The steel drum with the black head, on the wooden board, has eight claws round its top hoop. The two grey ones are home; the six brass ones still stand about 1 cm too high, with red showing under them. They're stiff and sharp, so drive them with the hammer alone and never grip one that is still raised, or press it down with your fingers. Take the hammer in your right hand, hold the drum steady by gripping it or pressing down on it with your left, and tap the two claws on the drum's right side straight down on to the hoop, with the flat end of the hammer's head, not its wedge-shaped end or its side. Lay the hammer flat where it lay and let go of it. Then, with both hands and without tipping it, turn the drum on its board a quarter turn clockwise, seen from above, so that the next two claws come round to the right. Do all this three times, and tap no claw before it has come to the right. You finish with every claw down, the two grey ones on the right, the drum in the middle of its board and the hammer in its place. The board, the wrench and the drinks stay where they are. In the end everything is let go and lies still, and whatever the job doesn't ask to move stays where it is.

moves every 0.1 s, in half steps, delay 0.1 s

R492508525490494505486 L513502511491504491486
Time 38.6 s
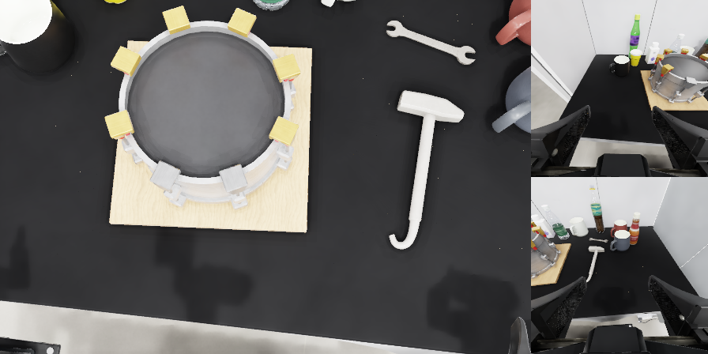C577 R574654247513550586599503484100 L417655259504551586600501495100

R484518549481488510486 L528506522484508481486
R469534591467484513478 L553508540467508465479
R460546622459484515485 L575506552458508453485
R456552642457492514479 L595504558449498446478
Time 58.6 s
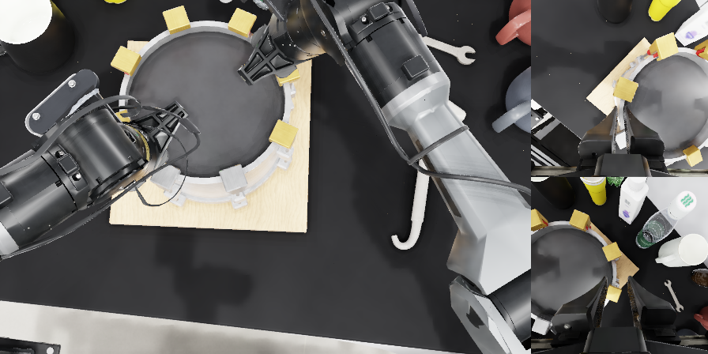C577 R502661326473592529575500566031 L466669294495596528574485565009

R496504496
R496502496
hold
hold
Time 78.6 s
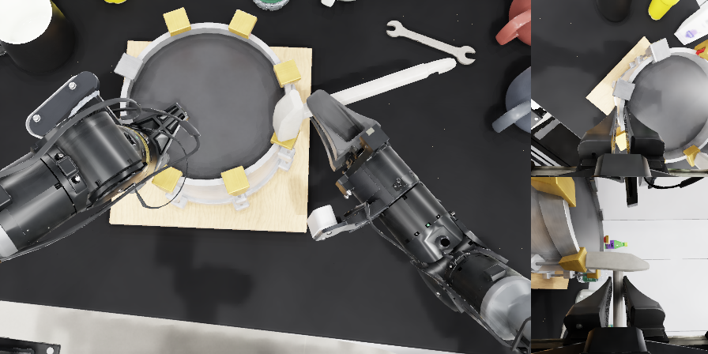C577 R513652306437504578499400504016 L467669294495596528575485565009

R524438500479508512490
R539514507455516518490
R553564514435524519490
R564574517428532522490
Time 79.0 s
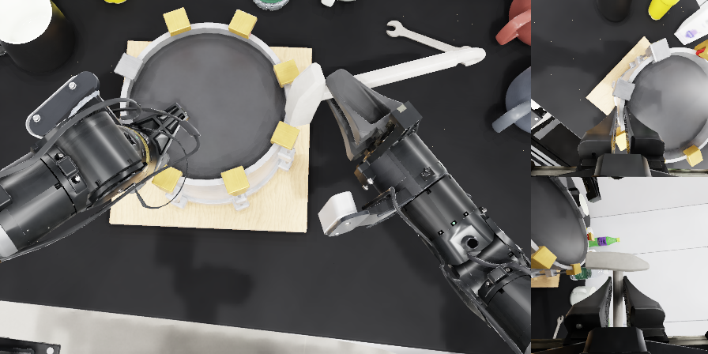C577 R518644306442512581509403520016 L467669294495596528575485565009

R568566517428536528490
R565556513430540532490
R563550509433542534490
R557550505435546533490
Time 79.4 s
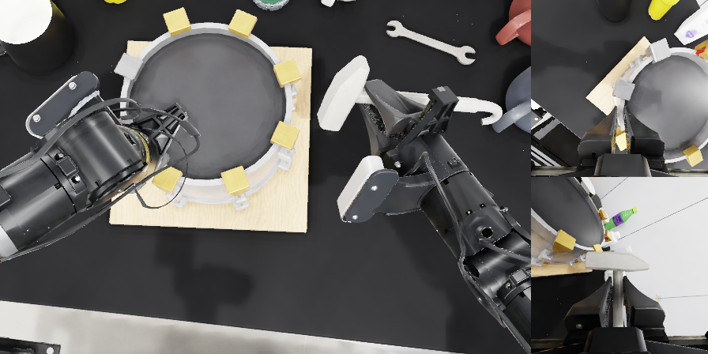C577 R529654308457537583532420552016 L467669294495596528575485565009

R554552504436548531490
R550552500438550529490
R548554498438552531490
R544558500438556529490
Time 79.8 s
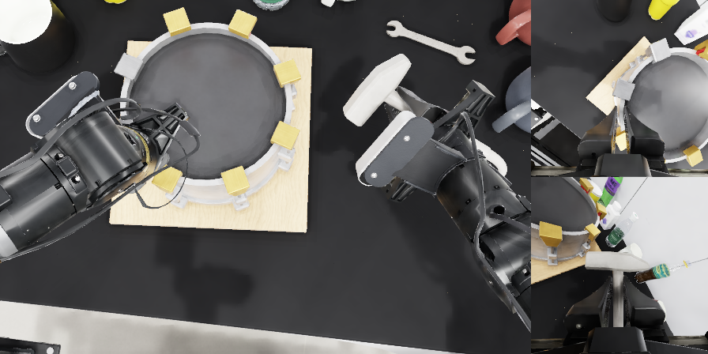C577 R537660308471557577561449561016 L467669294495596528575485565009

R542562501440556527490
R540560501442560527490
R540556503444564527490
R541552505448568524490
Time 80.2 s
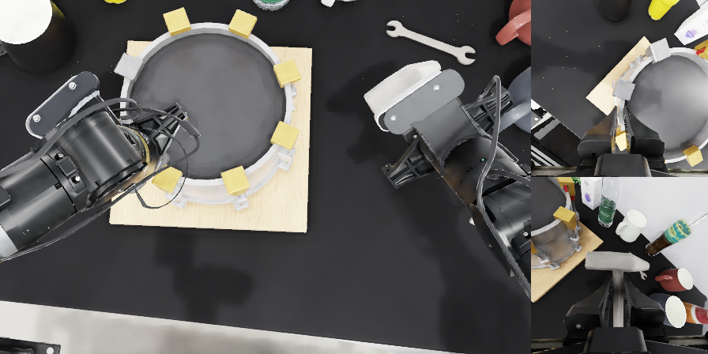C577 R543666309484574565585477547016 L467669294495596528575485565009

R541552507450570522490
R543554509453572520490
R545556508455574518490
R543558505461568513490
